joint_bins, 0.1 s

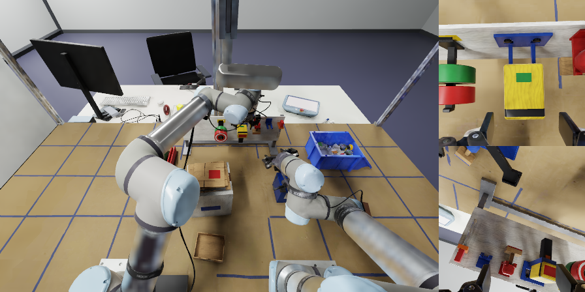R joints 83 -105 145 -184 -80 154, 485 -252 277, 81 7 -58, -27 92 -27, 72. L joints -121 -129 -52 -75 98 -29, 659 -128 282, 29 0 -96, 0 -100 0, 69. Camera -70 -12 926, 68 1 -73, 0 -100 0

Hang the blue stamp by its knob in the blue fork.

125 140 114 147 124 140 211 128 128 128 128 128 128 200
